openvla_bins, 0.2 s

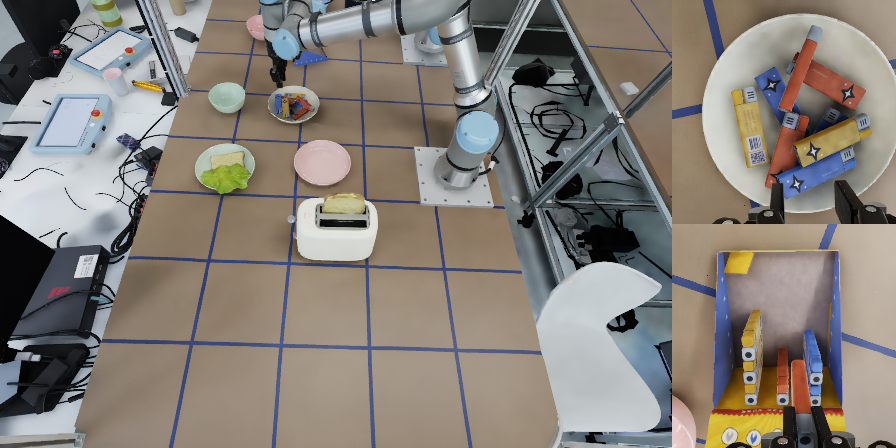R -133 -807 1397, -29 55 78, 34 83 -45, 12. L -200 -520 1288, -5 49 87, -19 85 -49, 37. Camera 999, 5 -49 -87

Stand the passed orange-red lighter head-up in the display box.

128 128 128 128 128 128 1 130 133 127 129 115 104 107
